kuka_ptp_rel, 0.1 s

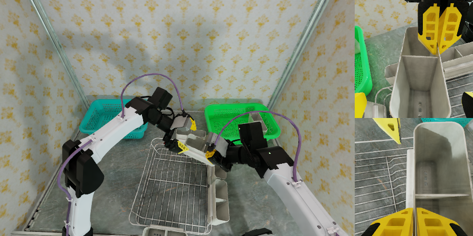R joints 13 65 61 -46 -36 -46, 261 -145 245, 37 69 -62, 92 -36 15, 3. L joints -31 118 118 -60 54 63, 317 -74 271, -21 -84 -50, -94 32 -13, 90. Camera -100 -41 810, 70 2 -72, 3 -100 0

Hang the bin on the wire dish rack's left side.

R: GRIP(0.0)
L: PTP_REL {A1 -0.32, A2 0.48, A3 0.58, A4 -0.36, A5 -0.14, A6 0.09}
L: GRIP(91.1)
